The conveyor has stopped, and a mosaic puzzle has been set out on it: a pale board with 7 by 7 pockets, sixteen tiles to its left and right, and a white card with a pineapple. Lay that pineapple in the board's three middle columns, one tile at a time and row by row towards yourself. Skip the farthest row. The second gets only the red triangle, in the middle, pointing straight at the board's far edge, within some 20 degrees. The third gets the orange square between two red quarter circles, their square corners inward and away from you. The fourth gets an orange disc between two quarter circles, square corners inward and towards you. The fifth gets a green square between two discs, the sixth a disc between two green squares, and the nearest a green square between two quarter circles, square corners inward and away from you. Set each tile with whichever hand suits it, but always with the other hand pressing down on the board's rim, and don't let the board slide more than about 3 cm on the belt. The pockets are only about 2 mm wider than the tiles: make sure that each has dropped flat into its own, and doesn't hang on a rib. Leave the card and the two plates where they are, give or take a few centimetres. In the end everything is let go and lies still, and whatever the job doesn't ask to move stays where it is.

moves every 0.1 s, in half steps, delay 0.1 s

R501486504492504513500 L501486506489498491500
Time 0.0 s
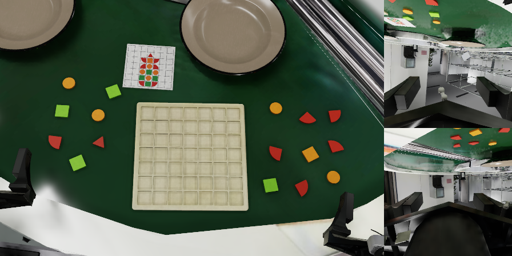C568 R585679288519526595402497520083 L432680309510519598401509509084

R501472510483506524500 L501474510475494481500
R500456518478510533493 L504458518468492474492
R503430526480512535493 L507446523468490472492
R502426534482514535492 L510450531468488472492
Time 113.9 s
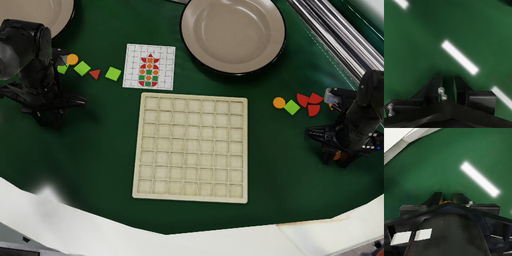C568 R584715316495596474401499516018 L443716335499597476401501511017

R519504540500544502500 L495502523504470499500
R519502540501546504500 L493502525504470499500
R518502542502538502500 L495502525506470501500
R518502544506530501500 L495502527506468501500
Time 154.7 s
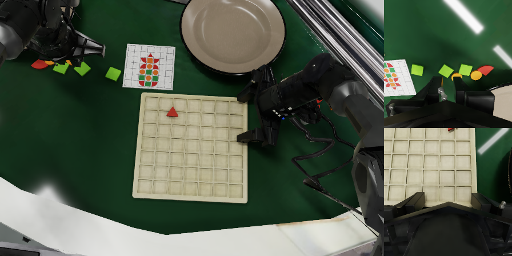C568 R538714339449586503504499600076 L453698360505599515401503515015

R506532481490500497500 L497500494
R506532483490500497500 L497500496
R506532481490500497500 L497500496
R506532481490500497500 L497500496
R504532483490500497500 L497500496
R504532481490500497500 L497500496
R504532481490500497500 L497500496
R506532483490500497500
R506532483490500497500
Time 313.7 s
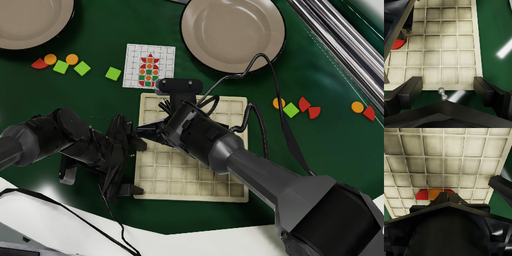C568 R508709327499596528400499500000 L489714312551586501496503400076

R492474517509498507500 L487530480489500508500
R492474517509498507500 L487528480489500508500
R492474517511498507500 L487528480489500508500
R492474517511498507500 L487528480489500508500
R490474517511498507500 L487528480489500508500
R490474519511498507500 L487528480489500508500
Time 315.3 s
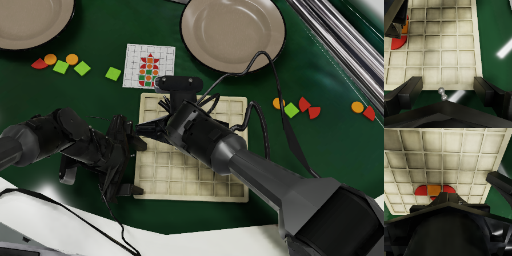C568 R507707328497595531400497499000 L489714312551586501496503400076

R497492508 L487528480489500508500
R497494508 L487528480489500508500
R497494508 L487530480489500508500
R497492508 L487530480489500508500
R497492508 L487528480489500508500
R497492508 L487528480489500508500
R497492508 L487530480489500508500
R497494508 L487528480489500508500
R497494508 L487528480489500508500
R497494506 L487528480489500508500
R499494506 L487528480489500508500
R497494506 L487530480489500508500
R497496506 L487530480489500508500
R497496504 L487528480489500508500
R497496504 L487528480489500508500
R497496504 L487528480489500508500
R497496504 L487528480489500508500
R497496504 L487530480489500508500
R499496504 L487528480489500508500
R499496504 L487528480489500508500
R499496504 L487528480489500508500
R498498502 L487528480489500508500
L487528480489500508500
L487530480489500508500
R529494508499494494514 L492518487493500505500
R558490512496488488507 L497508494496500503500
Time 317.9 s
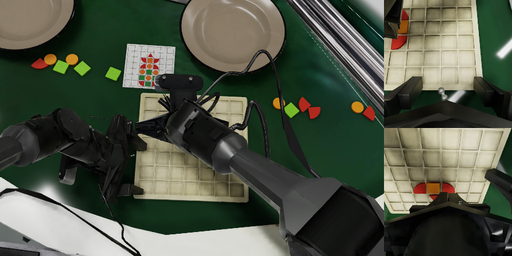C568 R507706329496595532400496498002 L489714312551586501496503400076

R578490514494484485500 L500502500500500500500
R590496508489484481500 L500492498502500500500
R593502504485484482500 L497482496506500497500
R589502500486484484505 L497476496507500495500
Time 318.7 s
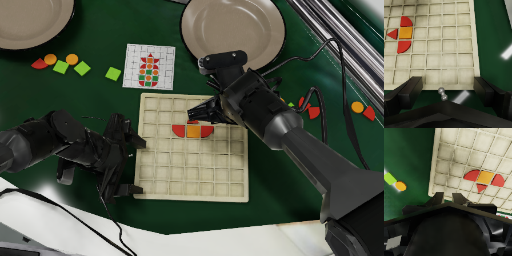C568 R532701336503596527402509481013 L489710311554584505497508400076

R586506497483484490505 L501472554504498497500
R582508497483486492500 L503470570502498498500
R584508497483486492505 L502478574
R583508499485486494505 L500484575
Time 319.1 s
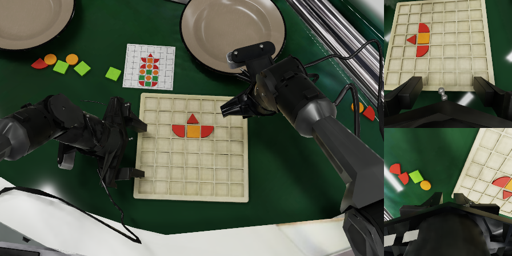C568 R547700338506597523405512473018 L490706320555583508498510401076

R579506500485486494500 L502486574
R577504502485486496505 L502490576498502502500
R577504504486484498505 L500492577499502504500
R575506504486484500500 L500494575499502504500
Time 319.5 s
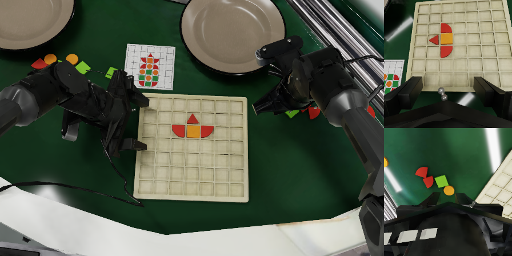C568 R561698341508598519407514465025 L491705333554584506498509400076

R575512502486484500505 L498502549497502504500
R575516502486484500505 L497508523494502503500
R573516502486484502500 L497510506494502503500
R573516504486484504505
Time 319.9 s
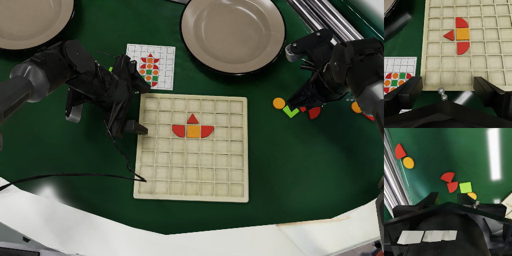C568 R576697343508598517411515456030 L491709340552585503497505400076

R571516505486484504505 L499492504
R565516501486484504500 L499486504
R540516497489488506500 L501484504
R530516496491490507505 L501482504
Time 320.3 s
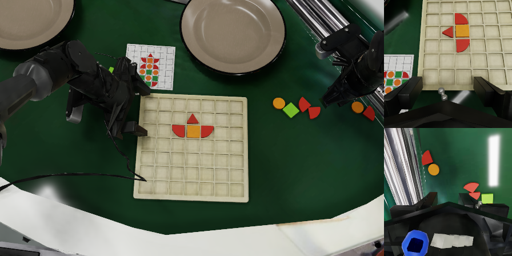C568 R589697346508599514415514449034 L490710340551586502497504400076

R524516497493490507505 L501482504
R522516497493490507500 L501484504
R518516496491492507500 L501484504
R512514496491494507500 L499484504
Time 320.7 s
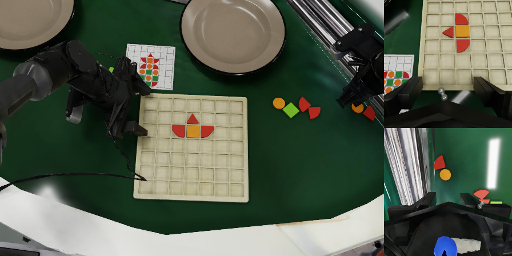C568 R596698347507599514418514444039 L490710340551586502497504400076

R507514495493496507500 L500484502
R503514494493496507500 L500482502
R503514494493496507500 L499484504
R503514496493496509500 L499484504
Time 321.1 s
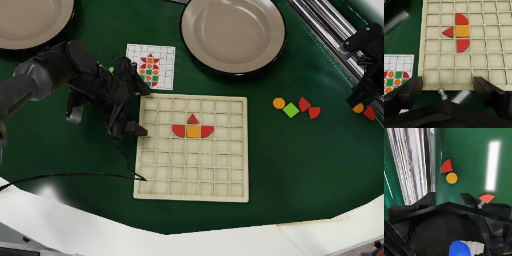C568 R600698347507599514420514441039 L490710340551586502497504400076

R501514494493496509500 L500484502
R495514493493498509500 L501482504
R489514491493500509500 L501482504
R485512492493500509500 L500484502
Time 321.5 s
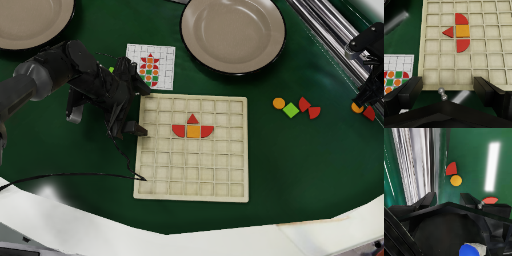C568 R602698348507599514421514440039 L490710340551586502497504400076

R485512492493500509500 L500484502
R485512492493500509500 L500484502
R485514490493500509500 L498484502
R485514490495500509500 L500484502
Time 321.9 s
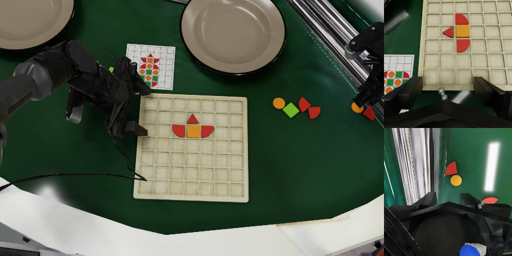C568 R602698348506599514421513440039 L490710340551586502497504400076

R485512490495500507500 L500484502
R485514490493500507500 L498484502
R485514490493502509500 L500484502
R485512490495502509500 L500484502
R485512490495500507500 L500484502
R485514490495502507500 L500484502
R485512490495502509500 L500484502
R485512490495502509500 L500484502
R485512490495500507500 L501486504
R485512490493500507500 L499488504
R485512490495502509500 L498490502
R485512490495502509500 L498490502
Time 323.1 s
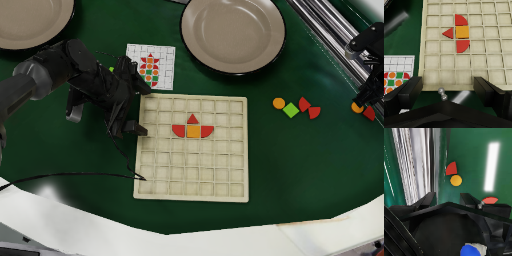C568 R602698348506599514421513440039 L491710340552586501496504400076

R485512490495500507500 L498490502
R485512490493500507500 L498492502
R485512490493502507500 L500492502
R485512490495502509500 L500492502
R483512490495502509500 L498492502
R485512490493500507500 L498492502
R485512490495502507500 L498492502
R483512490495502509500 L500492502
R485512490495502509500 L500492502
R485512490493502507500 L500494502
R485512490493502507500 L498494502
R485510490495502509500 L498494502
R483512490495500509500 L500496502
R485512490493500507500
R485512490495502507500
R485512490495502509500
R485512490495502509500
R485512490495500507500
R485512492495500507500
R485512490493502509500
R485512490495502507500
R485512490495500507500
R485532490489500508500
R485552490485500508500
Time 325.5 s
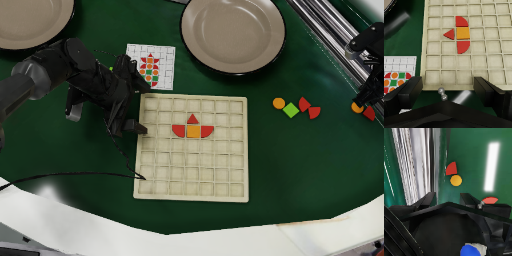C568 R602698348506599514421513440039 L490709340552586502497505400076

R483548490487500508500
R483548492487500508500
R483544494489498506500
R483546494489498506500
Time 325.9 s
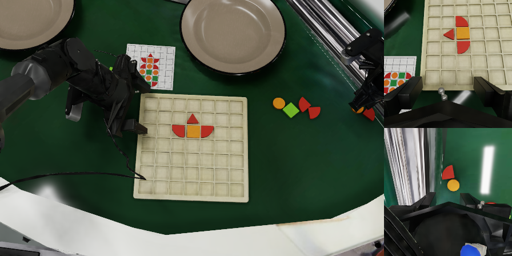C568 R602704347505600508421509439039 L490709340552586502497505400076

R483534494491498505500
R483530494491498505500
R483528494491498505500
R483528494491498505500
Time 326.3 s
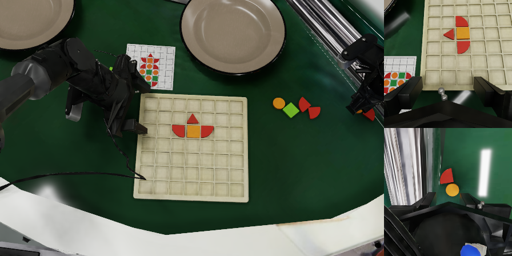C568 R602708347505600505421507438039 L490709340552586502497505400076

R483528494491500505500
R483528494493500505500
R483528494493498505500
R483524492493500505500
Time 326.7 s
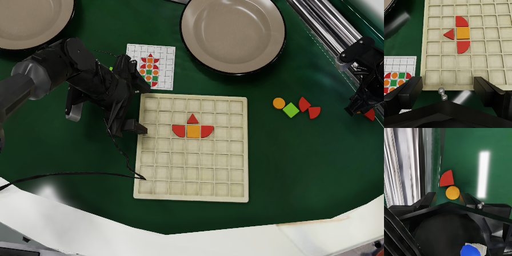C568 R603711347505600503422506438039 L490709340552586502497505400076

R481518492493500505500
R481514490493500505500
R481510492495500505500
R483510492495500505500
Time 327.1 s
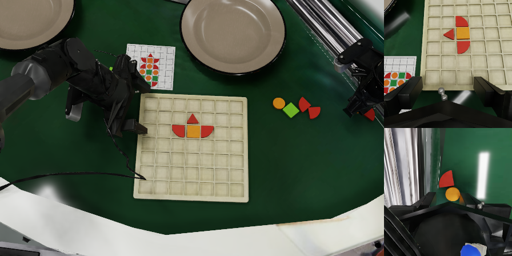C568 R603713347505600503422506438039 L490709340552586502497505400076

R483510492495500507500
R483510492495500507500
R481510492495500505500
R481510492495500505500
R481510492495500507500
R483510490495500507500
R481510490495500507500
R481510492493500505500
R481510490493500505500
R481510490493500507500
R474514485493498507500 L500510500498500500500
R467516482491498507500 L498522500494500503500
R467524480489498508500 L498532500492500503500
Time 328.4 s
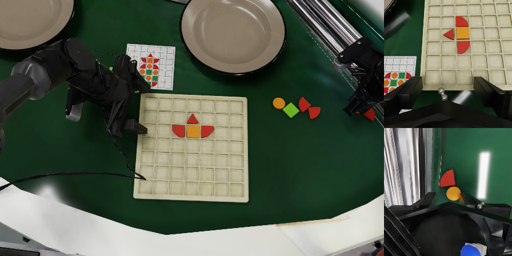C568 R602713347505600503422506437039 L491709340552586502497505400076

R471530482487498508500 L498540498490500503500
R475528481487500508500 L497532496492500503500
R478528483489500508500 L497528494492500503500
R478524485489500508500 L497526492492500503500
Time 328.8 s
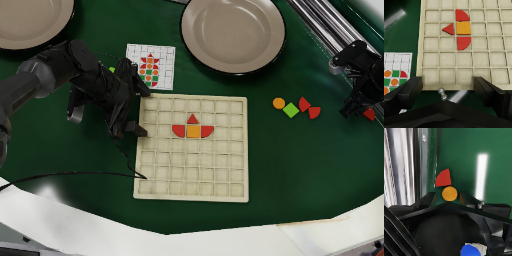C568 R601715347505600501423504436039 L490713340551586499496501400076

R480520487491500507500 L497522494494500503500
R480520483491500507500 L497522492494500503500
R480520483491500507500 L495524491492500503500
R477522481489500508473 L494528489490500503500
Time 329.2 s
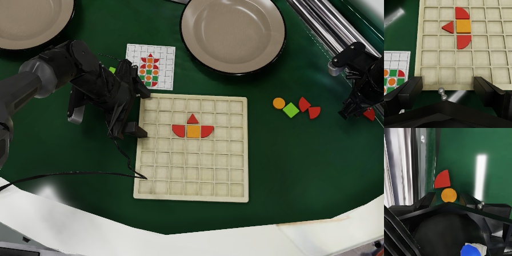C568 R601716346505600500423504436039 L490714340550586498496500400076

R477522477489500508473 L494534487490500503500
R477524479489500508486 L494532485490500503500
R477524477489500508489 L494532485490500503500
R477526477489500508489 L494532487490500503500
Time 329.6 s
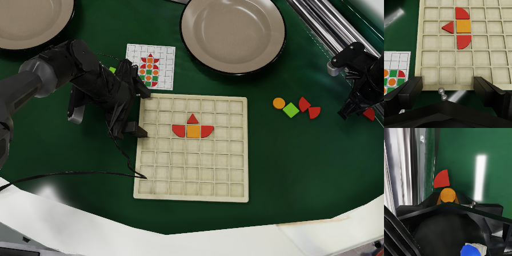C568 R601716346505600500423503436024 L490714340550586498496500400076

R477526477489500508489 L494532485490500503500
R477526477489500508490 L494532485490500503500
R479526477489500508490 L494532487490500503500
R479526477489500508490 L494532487490500503500
R481526478489500506490 L494532485490498503500
R481524478489500506490 L494532485490498503500
R481524476489500506490 L494532487490498503500
R483526476489500506490 L494532485491498505500
R483526476489500506490 L494532485490498503500
R483526476489500506490 L494532487490498503500
R483524476489500506490 L492532487491498505500
R483524476489500506490 L494532485490498503500
R483524478489500506490 L494532487490498503500
R483524480489500506490 L494532487490498503500
R483524480491500505490 L494532485490498503500
R483524480491500505490 L494532487490498503500
R483524480489500506490 L494532487490498503500
R483524480489500506490 L494532485490498503500
R483524480489500506490 L494532485491500505500
R483524480489500506490 L494532487491500505500
R483524480489500506490 L494532487490498503500
R483524480489500506490 L492532487490498503500
R493496491498500502490 L492532487490498503500
R500470500506500499490 L494532485490498503500
R500462498508500499490 L494532485491500505500
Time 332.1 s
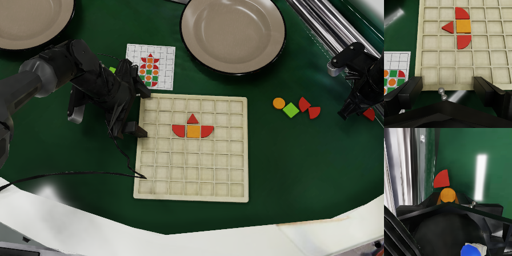C568 R601716346505600500423504436024 L490714340550586498496500400076

R498454500510500499490 L494532485491500505500
R466456502506508501490 L494532485490498503500
R436466504503514504490 L492532487490498503500
R426476504501518506490 L492532487490498503500
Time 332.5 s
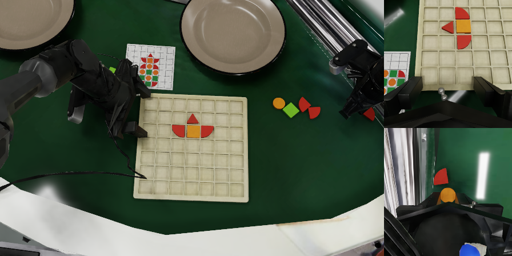C568 R599712346505600504422506437024 L490714340550586498496500400076

R418478503499520506490 L494532485490498503500
R415478499497524508490 L494532485491498505500
R423478498497524508490 L494532485491500505500
R419476501499524508490 L494532487490498503500
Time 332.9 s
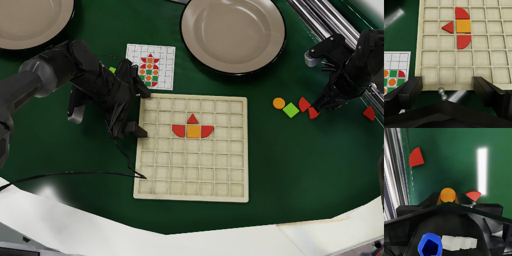C568 R586711347504600502417505445024 L490714340550586498496500400076

R414476505499524508490 L492532487490498503500
R422476504499522506490 L492532487490498503500
R418478505499522506490 L494532485490498503500
R418484503497522506490 L494532485491500505500
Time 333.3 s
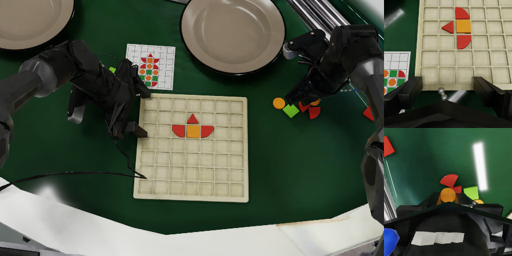C568 R573709347503600501411503455024 L490714340550586498496500400076

R424488502497522506490 L494532485491498505500
R448492501497516506490 L494532487490498503500
R458492500497514504490 L492532487490498503500
R460490501499512504490 L492532487490498503500
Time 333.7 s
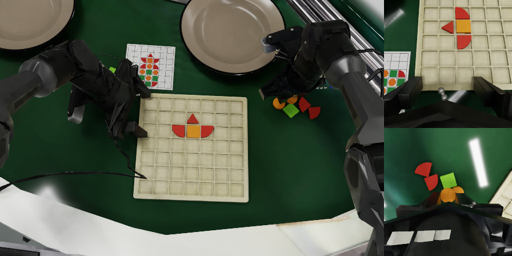C568 R563709348501600500407501463024 L490714340550586498496500400076

R460490501499512504490 L494532485490498503500
R464490501499510504490 L494532485491500505500
R468490500499508504490 L494532485491498505500
R471490498499508504490 L494532487490498503500
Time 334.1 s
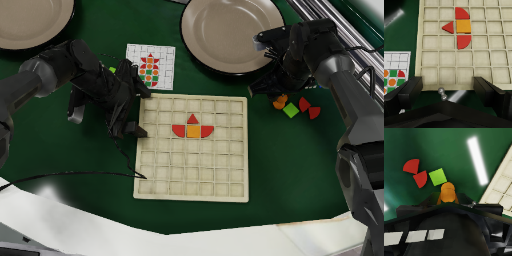C568 R558709348501600500405501468024 L490714340550586498496500400076

R474488499499508504490 L492532487490498503500
R474488499499508504490 L492532487490498503500
R474488499499508504490 L494532485490498503500
R480488499498506502490 L494532485491498505500
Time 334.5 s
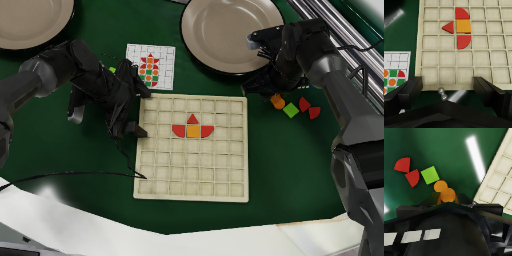C568 R555709348500600500404500471024 L490714340550586498496500400076

R486488500 L494532485491500505500
R490488499 L494532487490498503500
R492488499 L492532487490498503500
R494488499 L492532487490498503500
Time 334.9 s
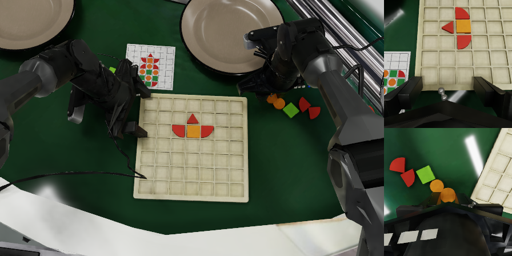C568 R553710348500600500404500473024 L490714340550586498496500400076

R494488499 L494532485490498503500
R494488499 L494532485491498505500
R494488499 L494532485491498505500
R494488499 L494532487490498503500
R494488501 L492532487490498503500
R496492501 L492532487490498503500
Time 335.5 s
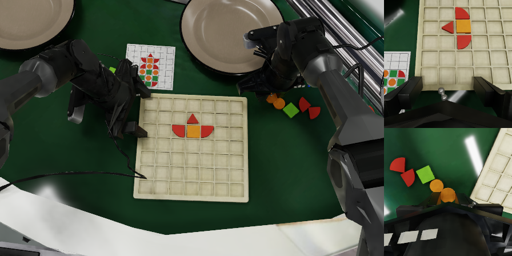C568 R553709348500600499404500473024 L490714340550586498496500400076

R496494501 L494532485490498503500
R498496498 L494532485491500505500
L494532485491500505500
L494532487490498503500
L492532487490498503500
R498496500 L492532487490498503500
L494532485490498503500
L494532485490498503500
L494532485491500505500
L494532485491500505500
R474492485509492507490 L494532487490498503500
R448488471520482512490 L492532487490498503500
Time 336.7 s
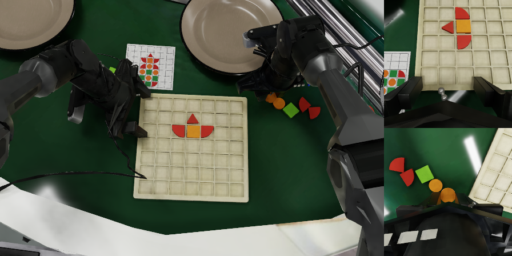C568 R552708348500600499404499473024 L490714340550586498496500400076

R452492476519484510490 L492532487490498503500
R441492478524480511490 L494532485490498503500
R436494472528478512490 L494532485490498503500
R453496480523482509490 L494532485491500505500
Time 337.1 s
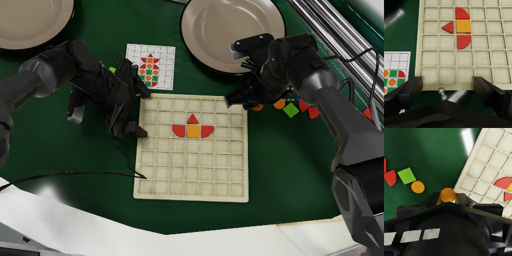C568 R544706342494600507406497465024 L490714340550586498496500400076

R447496481526480511490 L494532485491500505500
R436498476530478512490 L494532487490498503500
R452500484525484509490 L492532487490498503500
R443502483528482510490 L492532487490498503500
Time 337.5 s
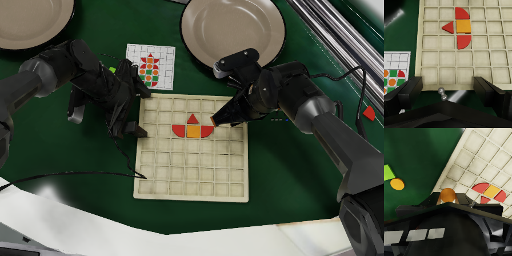C568 R535705336487597518411496454024 L490714340550586498496500400076

R435502478530480512490 L494532485490498503500
R450502486525484509490 L494532485491500505500
R444502487528482510490 L494532485491500505500
R439504484530480510490 L494532487490498503500
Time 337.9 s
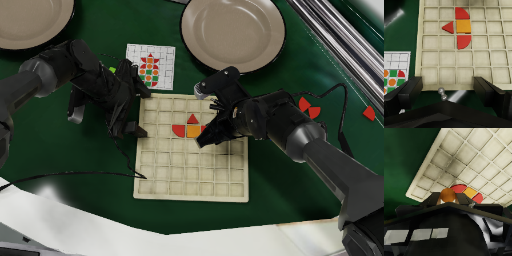C568 R526706330480594527416498445024 L490714340550586498496500400076

R450504490527484508490 L492532487490498503500
R453504492525486509490 L492532487490498503500
R455502496525488509490 L494532485490498503500
R459502497525488509490 L494532485490498503500
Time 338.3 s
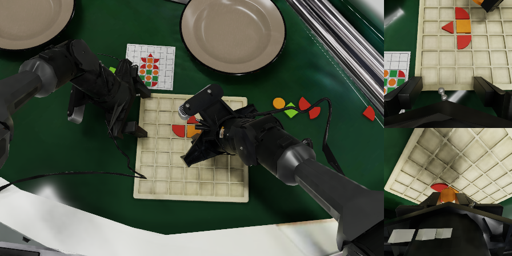C568 R518707326473590534422500437024 L490714340550586498496500400076

R464500501523490507490 L494532485491500505500
R473498506519492506490 L494532485491500505500
R481502513513496504490 L494532487490498503500
R490508517508498501490 L492532487490498503500
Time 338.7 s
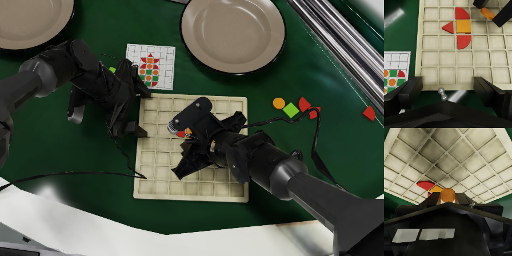C568 R513708323469587537426502433024 L490714340550586498496500400076

R494514517504500499490 L492532487490498503500
R494520519502500498490 L494532485490498503500
R494520519500500498490 L494532485491498505500
R494518519 L494532485491500505500
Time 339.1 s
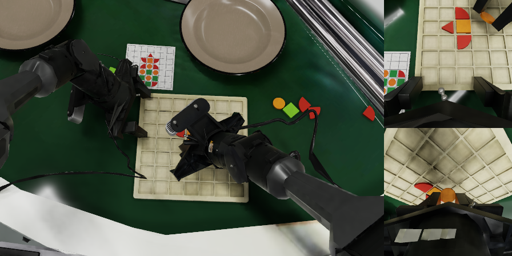C568 R513709322469588536426502432024 L490714340550586498496500400076

R496512519 L494532487490498503500
R496508519 L492532487490498503500
R496504519506500501490 L492532487490498503500
R497502521506500501490 L494532485490498503500
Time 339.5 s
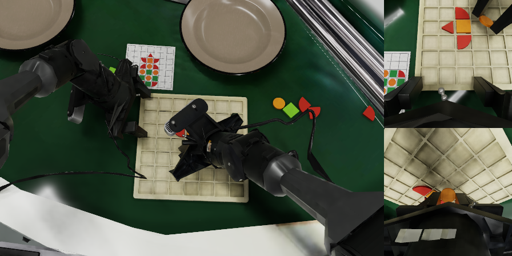C568 R513711322470589534427501432024 L490714340550586498496500400076

R496502519506500501490 L494532485491500505500
R498504518506502501490 L494532485491500505500
R498504518506502501490 L494532487490498503500
R498504518506502501490 L492532487490498503500
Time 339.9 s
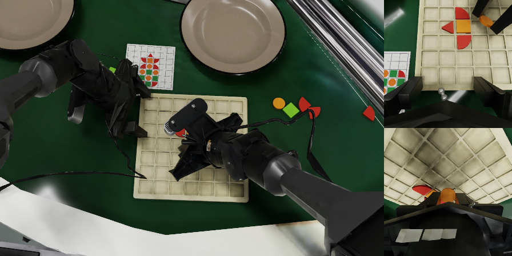C568 R512711322470589534427501432024 L490714340550586498496500400076

R498504518506502501490 L492532487490498503500
R498504518506500501490 L494532485490498503500
R496504519508500501490 L494532485491498505500
R499504520508500501490 L494532485491500505500
R499504520506502501490 L494532487490498503500
R498504518506502501490 L492532487490498503500
R499504520508500501490 L492532487490498503500
R499504520508500501490 L494532485490498503500
R496504519506500501490 L494532485491500505500
R499504520506502501490 L494532485491500505500
R499504520508500501490 L494532485490498503500
R499504520508502501490 L492532487490498503500
R499504520508502501490 L492532487491498505500
R498504518506502501490 L494532485490498503500
